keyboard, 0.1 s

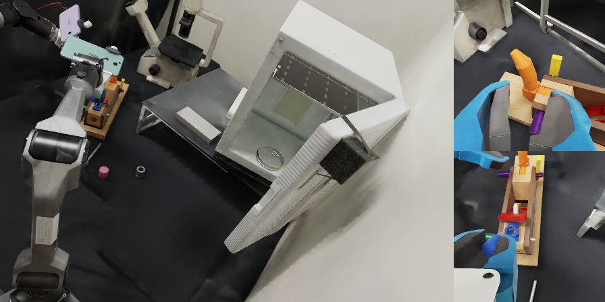R -190 695 827, -4 75 66, 100 4 1, 21. L -213 737 1048, 81 50 31, 34 3 -94, 42. Camera 867, 26 66 71, 93 -37 0

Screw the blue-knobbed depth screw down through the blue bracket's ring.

R> x15
